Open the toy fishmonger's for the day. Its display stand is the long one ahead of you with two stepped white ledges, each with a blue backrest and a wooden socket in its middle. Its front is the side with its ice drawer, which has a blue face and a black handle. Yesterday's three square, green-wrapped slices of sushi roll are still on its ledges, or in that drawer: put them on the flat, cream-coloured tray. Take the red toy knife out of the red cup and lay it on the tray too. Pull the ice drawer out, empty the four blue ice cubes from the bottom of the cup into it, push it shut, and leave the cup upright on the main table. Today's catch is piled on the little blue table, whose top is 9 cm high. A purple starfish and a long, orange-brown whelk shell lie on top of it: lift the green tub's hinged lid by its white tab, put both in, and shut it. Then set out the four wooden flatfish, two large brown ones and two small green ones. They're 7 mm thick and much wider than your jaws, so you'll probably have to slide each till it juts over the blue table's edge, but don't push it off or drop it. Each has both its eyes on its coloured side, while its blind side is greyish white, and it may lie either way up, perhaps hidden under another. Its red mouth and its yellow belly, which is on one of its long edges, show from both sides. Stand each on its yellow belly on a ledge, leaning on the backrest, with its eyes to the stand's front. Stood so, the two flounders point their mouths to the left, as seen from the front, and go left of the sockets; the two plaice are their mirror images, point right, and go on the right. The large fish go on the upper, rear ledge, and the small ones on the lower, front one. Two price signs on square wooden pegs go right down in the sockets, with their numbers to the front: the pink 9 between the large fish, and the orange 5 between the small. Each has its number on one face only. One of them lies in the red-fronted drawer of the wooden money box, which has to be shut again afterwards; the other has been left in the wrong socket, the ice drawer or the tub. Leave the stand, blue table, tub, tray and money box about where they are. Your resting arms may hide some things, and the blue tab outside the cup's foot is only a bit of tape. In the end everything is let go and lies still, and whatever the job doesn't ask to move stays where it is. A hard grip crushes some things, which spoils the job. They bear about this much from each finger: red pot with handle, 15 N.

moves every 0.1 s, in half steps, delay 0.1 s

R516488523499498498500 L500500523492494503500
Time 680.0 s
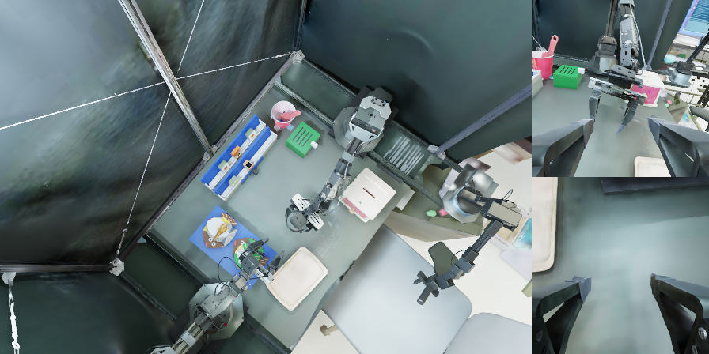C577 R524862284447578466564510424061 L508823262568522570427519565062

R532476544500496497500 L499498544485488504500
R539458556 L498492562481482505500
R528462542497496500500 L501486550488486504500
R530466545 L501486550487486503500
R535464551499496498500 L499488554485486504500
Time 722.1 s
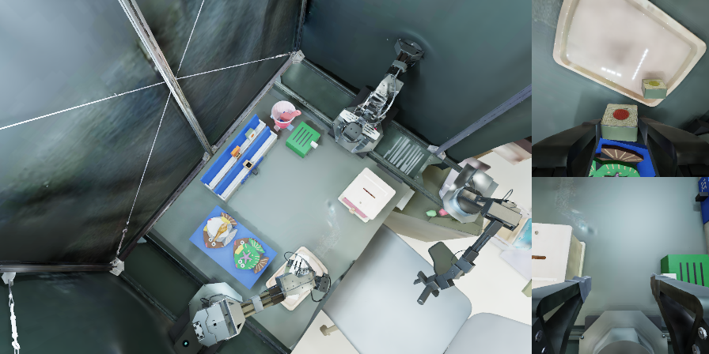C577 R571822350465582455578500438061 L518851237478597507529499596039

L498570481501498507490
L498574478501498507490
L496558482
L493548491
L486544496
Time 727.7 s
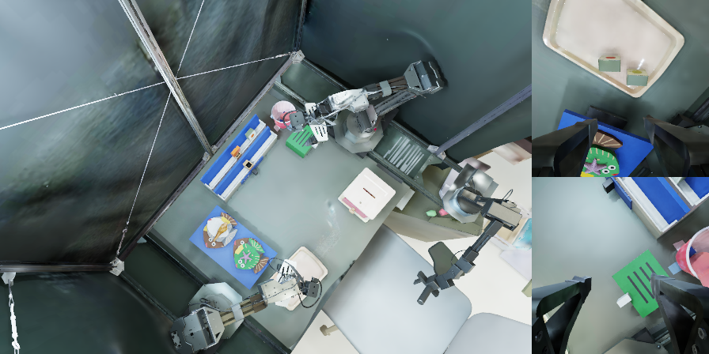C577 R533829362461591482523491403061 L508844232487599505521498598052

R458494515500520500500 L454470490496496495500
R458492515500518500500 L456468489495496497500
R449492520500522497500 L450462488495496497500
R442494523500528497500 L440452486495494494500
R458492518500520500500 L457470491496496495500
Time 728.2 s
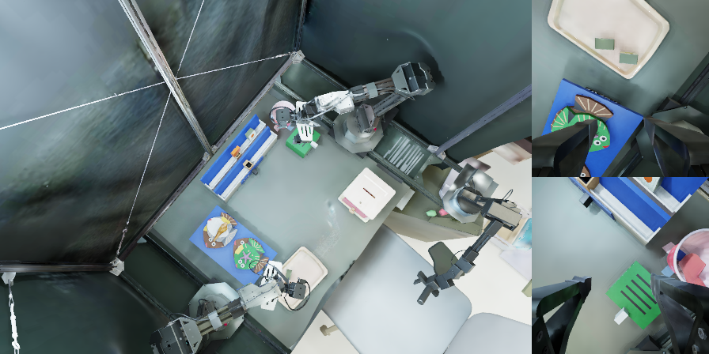C577 R523831365464593490505491401061 L498833230494600503517498598052

R460492517502520499500 L460468491496496495500
R454490519500524497500 L457458491495498494500
R447492524500526497500 L449446490495496491500
R461490518502518499500 L465458494497496492500
R450492521500524497500 L482482496
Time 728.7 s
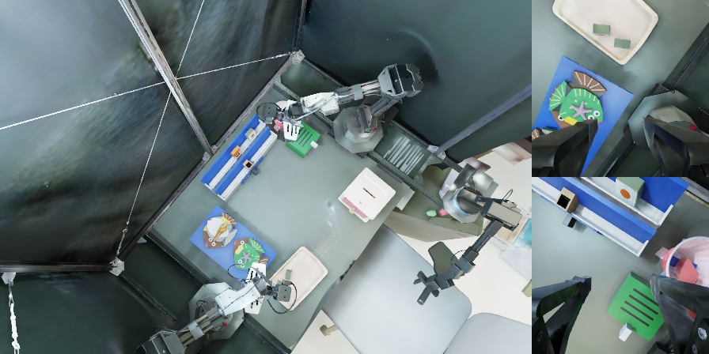C577 R514832368467594496488491401061 L488823228500600501514499599052

R434492526501534494500 L495502497498500501500
R446490525500528497500 L498506497
R443490527500528497500 L500508497
R433488528502532496500 L499510498
R446488525502526499500 L499510498
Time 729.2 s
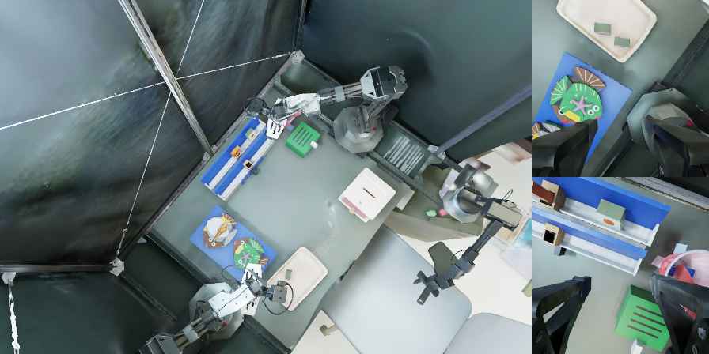C577 R502834372474596502468493406061 L486821228502600502513498599052

R444486526502528499500 L502508499
R439486525500532497500 L502508499
R447484526502528499500 L500510497
R454482526502524499500 L500508497
R457480523502522499500 L500508500
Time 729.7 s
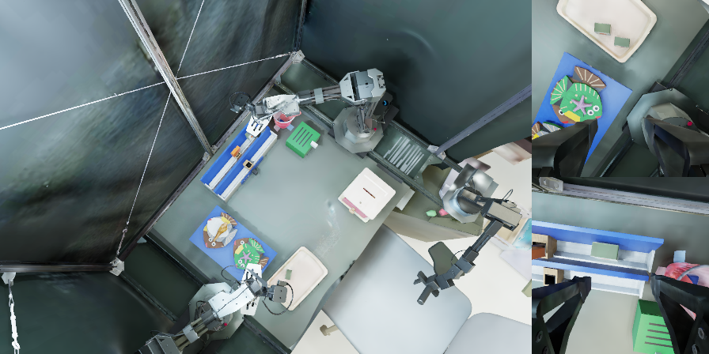C577 R490836376480598508448497414061 L486821228502600502513498599052

R462482520502520499500 L499510498
R468480520501516502500 L500510497
R474478518502514503500 L500508500
R481478515501510504500 L500510500
R489480511501506504500 L499510498
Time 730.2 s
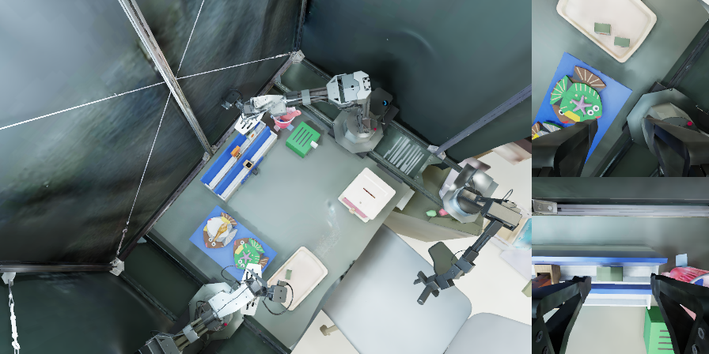C577 R483837378485598511439499421061 L486821228502600502513498599052

R495482507502504503500 L499510498
R497486502 L502510499
R499486498501502502500 L502510499
R500486497 L499510498
R499480498 L499510498
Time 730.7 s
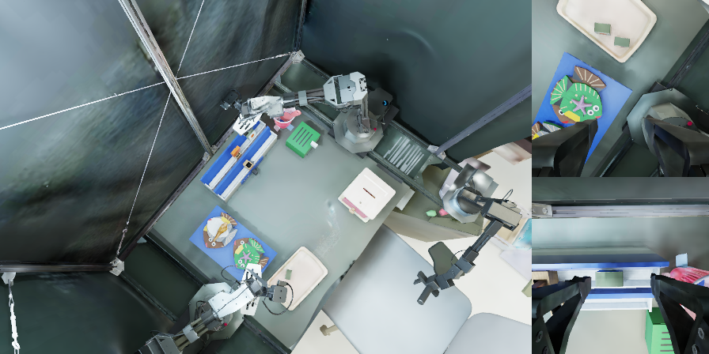C577 R482839379488599512437501422061 L486821228502600502513498599052

R498476497501500507500 L500510500
R499476498501500507500 L502510499
R498474501501500507500 L500508500
R501476502 L502508499
R500474500 L500510497
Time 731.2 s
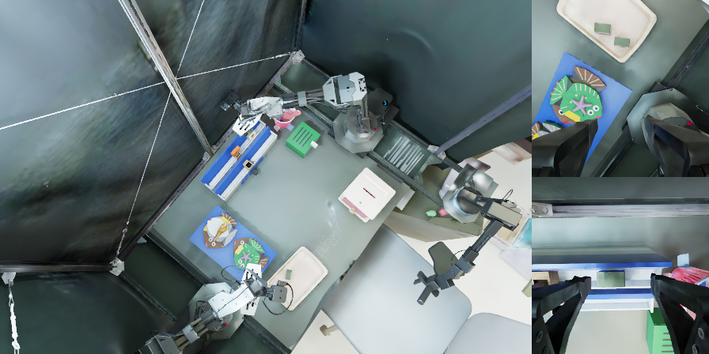C577 R482840378488599512437501422061 L486821228502600502513498599052

R501474502 L499510498
R501476502 L500510500
R501476502 L500510497
R501476502 L500510497
R500474500 L500510500
R501476502 L499510498
R502482499 L502508499
R500482500 L500508500
R501482502 L500510500
R500482500 L500510497
R500482500 L500510497
R500482500 L502510499
R501482502 L502510499
R500482500 L500508500
R502482499 L502510499
R500484500 L502510499
R501484502 L500510497
R501482502 L502510499
R500484500 L499510498
R510484480 L502510499
R518484458499500506500 L500510500
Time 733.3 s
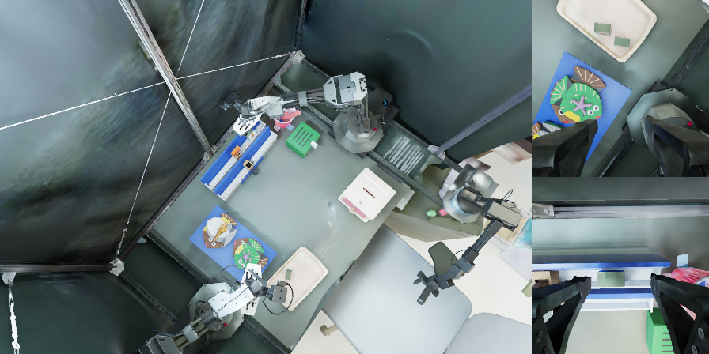C577 R482839378487598512437501422061 L486821228502600502513498599052

R517510464 L500510497
R510528480 L500508500
R503534498500500500500 L502508499
R504526505 L502510499
R505528506 L500510497
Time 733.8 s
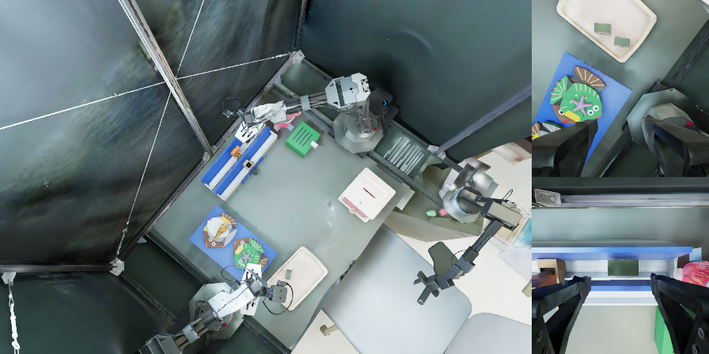C577 R483842372485598511438499422061 L486821228502600502513498599052

R502528509 L499510498
R503528510 L500508500
R503524510 L499510498
R503522510 L500508500
R503520510 L500510500
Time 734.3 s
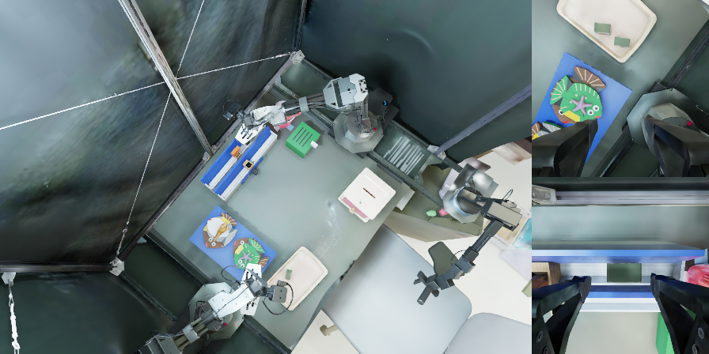C577 R483847372485598511438499422061 L486821228502600502513498599052

R504518512 L500510497
R503512510 L502510499
R501510507 L502510499
R502506509 L500510500
R502504509 L499510498
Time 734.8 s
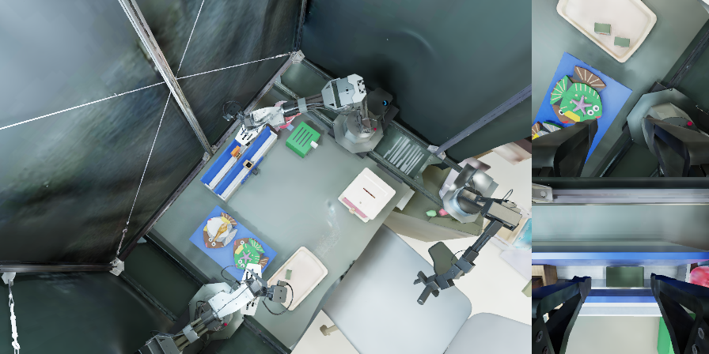C577 R483850372485598511438500422061 L486821228502600502513498599052

R501500507501502502467 L500510500
R501500507501502502467 L500510497
R501500507500502500479 L500510497
R503500508500502500491 L500510500
R503500508500502500491 L499510498
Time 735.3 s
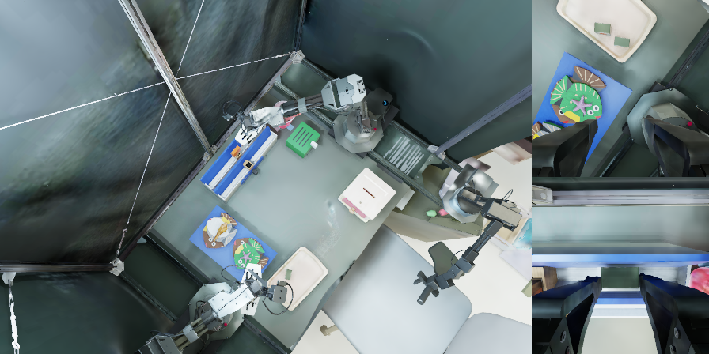C577 R483850372485598512438500422037 L486821228502600502513498599052

R503500508500502500491 L500510497
R505502506 L500510500
R505500506 L500510500
R503500508 L502508499
R504500505 L502510499
R504500505 L499510498
R503502508 L499510498
R503500508 L502508499
R503500508 L500510500
R504500505 L499510498
R504502505 L502508499
R503500508 L502510499
R503500508 L499510498
R503500508 L500510497
R505502506 L502510499
R504500505 L499510498
R505502506 L500510497
R505502506 L500510497
R502500506 L502510499
R504500505 L500510497
R502500506 L500510497
R504500505 L500510500
R504500505 L500510500
R504500505 L499510498
R503500508 L502510499
R505502506 L500508500
R500466503500500503490 L500510497
R498434504498500504490 L500510500
R501416492499498506490 L502510499
R504414482499496508490 L500510500
R515450458501492507490 L500510500
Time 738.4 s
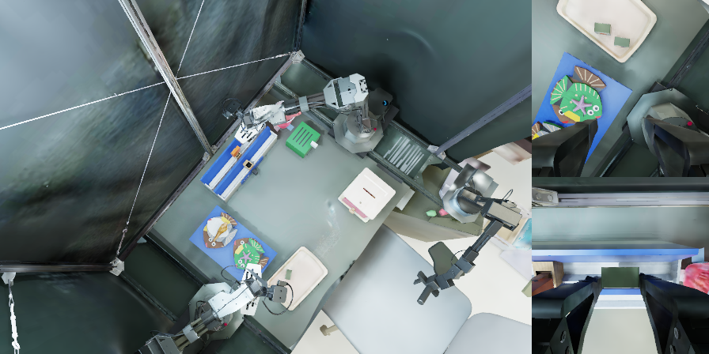C577 R483845372485598511437500422037 L486821228502600502513498599052

R525478435502486509490 L502508499
R532498424502484509490 L499510498
R527502451501488504490 L502510499
R524502453501490504490 L500510500
R525502447501490507490 L502510499
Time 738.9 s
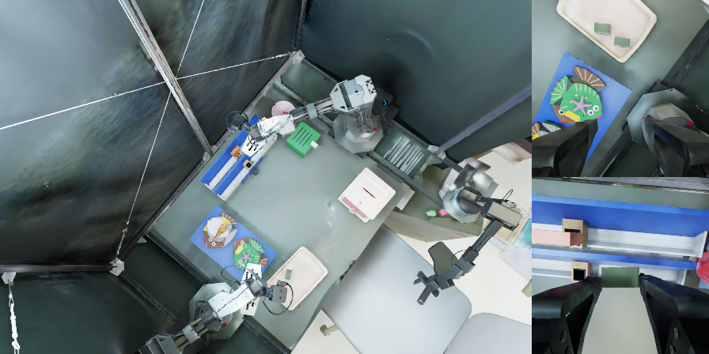C577 R488841359481598510445498416037 L486821228502600502513498599052

R531502430502486509490 L500508500
R525500447501488507490 L500510500
R523498449499488506490 L502510499
R525502447499488506490 L499510498
R529504434501486507490 L500510500
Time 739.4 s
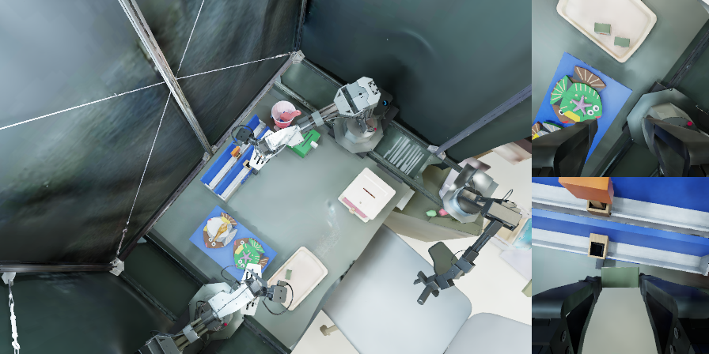C577 R492844346476597509453497412037 L486821228502600502513498599052

R524500450502488506490 L500510500
R524504450502488503490 L502510499
R525510447504488505490 L502510499
R529520436504486505490 L502510499
R525520447502488503490 L502510499
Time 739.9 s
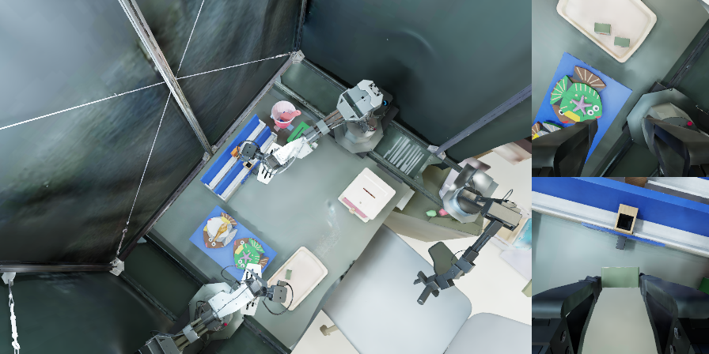C577 R497845333472596508461496408037 L486821228502600502513498599052

R523514449502488503490 L502510499
R520510441501488504490 L500508500
R524508427501486507490 L500510500
R517502444501488504490 L500508497
R513500442501488507490 L500508497
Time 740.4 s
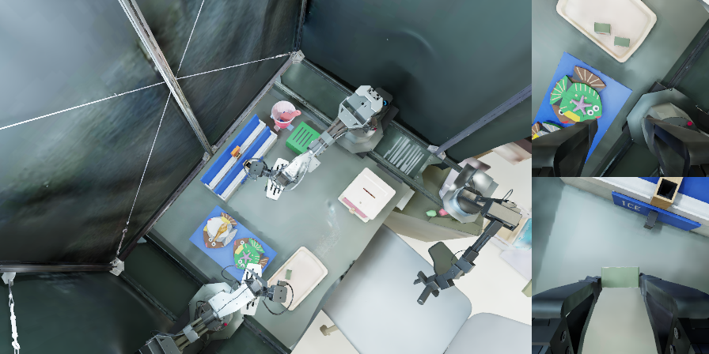C577 R503848320468595505471496405037 L486821228502600502513498599052

R515502438501488507490 L500508500
R522504424501484507490 L500508497
R517500441499488506490 L500508500
R517500444499488506490 L500510497
R517502438499488508490 L500510497
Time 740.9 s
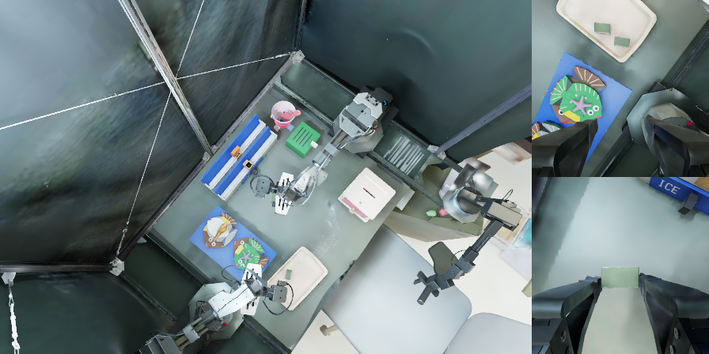C577 R507850307465594503480496402037 L486821228502600502513498599052

R522504424499486508490 L499508498
R517502441499488506490 L499508498
R518500442499488506490 L500508497
R515500438501488507490 L500508497
R523502426501486507490 L502508499
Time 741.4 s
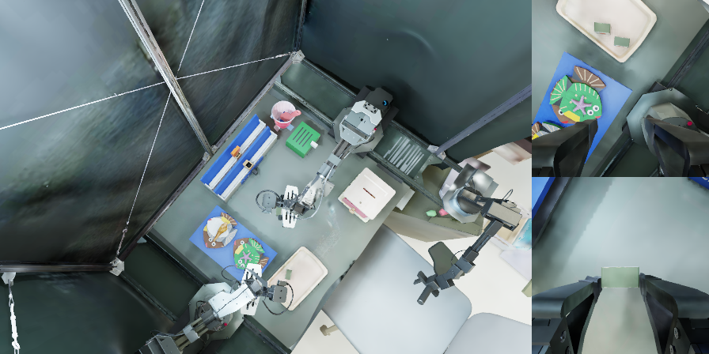C577 R512853294462592500489496401037 L486821228502600501513498599052

R531504417501484507490 L500508497
R530502415499484508490 L500508497
R527500418499484508490 L500508497
R525500419500484510490 L500508500
R525500419500484510490 L500508497
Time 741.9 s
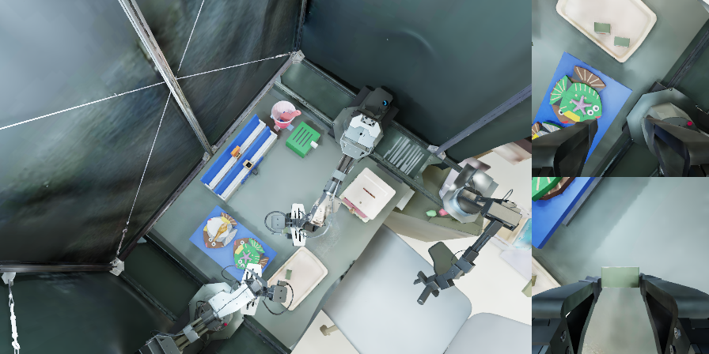C577 R518855278458591497500496400037 L486821228502600501513498599052

R527498418499484508490 L500508497
R518494445499490506490 L500506500
R516494446499490506490 L500506497
R515492438499488508490 L500506497
R523496423499484508490 L500504500
